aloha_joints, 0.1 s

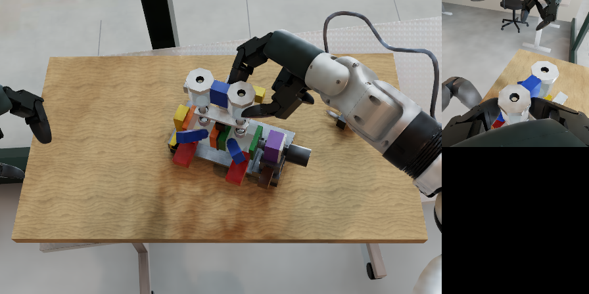R joints -84 -50 66 9 50 32 9, 347 -3 268, -34 79 -50, 92 40 2, 30, tips -26 59 124, -25 97 121, -53 37 50. L joints -34 76 -9 20 -11 -4 -55, 281 262 249, -34 -59 -74, 92 -36 -14, 48, tips 21 51 121, 23 107 118, 49 35 46. Camera 1 3 803, 46 3 -89, 1 -100 -3
[-0.594, 1.333, -0.161, 0.343, -0.191, -0.078, -0.963, 0.50, 0.021, 0.051, 0.121, 0.023, 0.107, 0.118, 0.049, 0.035, 0.046, -1.473, -0.867, 1.160, 0.157, 0.871, 0.552, 0.149, 0.31, -0.026, 0.059, 0.124, -0.025, 0.097, 0.121, -0.053, 0.037, 0.050]

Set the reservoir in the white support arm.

[-0.594, 1.333, -0.161, 0.343, -0.191, -0.078, -0.963, 0.57, 0.021, 0.052, 0.121, 0.023, 0.107, 0.118, 0.049, 0.035, 0.046, -1.456, -0.857, 1.174, 0.155, 0.849, 0.533, 0.135, 0.00, -0.027, 0.058, 0.124, -0.025, 0.097, 0.122, -0.053, 0.037, 0.050]
